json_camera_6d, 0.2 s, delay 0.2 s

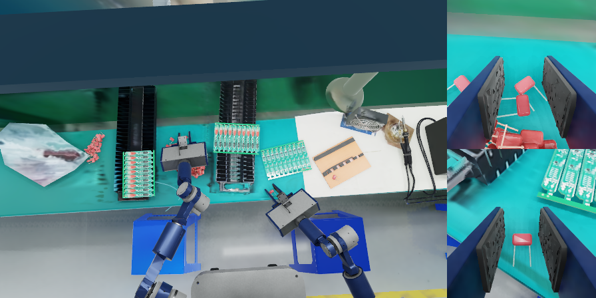R 174 150 1138, -41 -44 80, 83 -55 12, 27. L -146 -47 1185, -10 -55 83, 99 -14 2, 31. Camera 1162, 0 -22 -97
{"right": {"position": [0.174, 0.150, 1.138], "rotation": [-0.385, -0.711, -0.588, 0.827, -0.548, 0.121], "gripper": 0.027}, "left": {"position": [-0.146, -0.047, 1.185], "rotation": [-0.099, -0.821, -0.563, 0.990, -0.137, 0.025], "gripper": 0.031}}

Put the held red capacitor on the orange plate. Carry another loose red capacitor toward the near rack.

{"right": {"position": [0.174, 0.150, 1.139], "rotation": [-0.386, -0.712, -0.587, 0.828, -0.548, 0.121], "gripper": 0.021}, "left": {"position": [-0.146, -0.047, 1.185], "rotation": [-0.099, -0.820, -0.563, 0.990, -0.138, 0.026], "gripper": 0.025}}
